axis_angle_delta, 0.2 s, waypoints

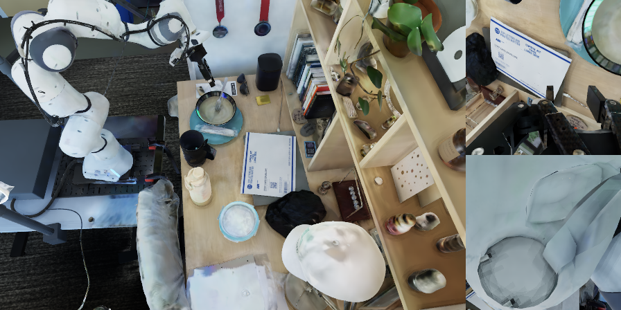R 462 211 290, 38 -46 -80, -2 86 -51, 41. Camera 474 -630 1266, 4 45 -89, 100 -9 0

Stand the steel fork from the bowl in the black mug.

position: 1.8 4.5 -2.3; rotation: 0.09 0.78 0.61 15.6
